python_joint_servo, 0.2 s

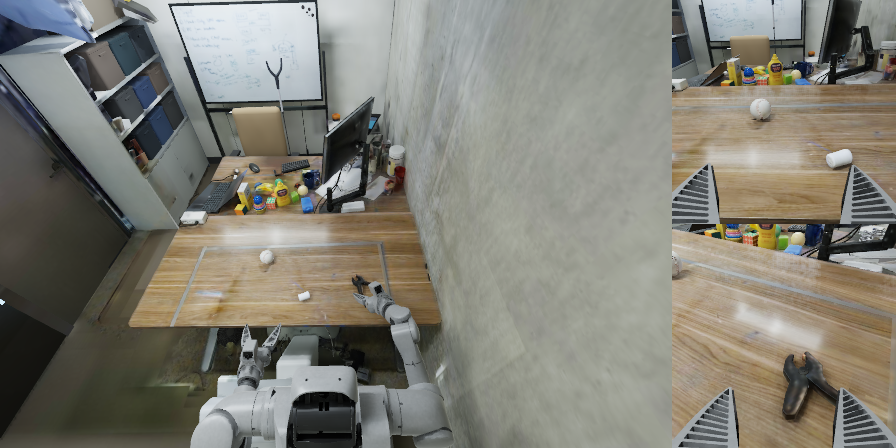R joints -60 -16 -3 -137 -5 -71 29, 541 -137 101, 71 34 -61, 45 -89 4, 91. L joints 127 -3 -9 -162 -4 17 -5, 338 278 191, 93 4 -38, 3 -100 -4, 119. Camera -113 -42 1262, 68 2 -73, 0 -100 -3
right.servo_j([-1.043, -0.278, -0.057, -2.395, -0.088, -1.233, 0.499])
right.gripper.move(0.091)
left.servo_j([2.215, -0.055, -0.163, -2.834, -0.075, 0.301, -0.081])
left.gripper.move(0.119)

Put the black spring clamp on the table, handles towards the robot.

right.servo_j([-0.825, -0.520, -0.070, -2.096, 0.003, -1.097, 0.752])
right.gripper.move(0.080)
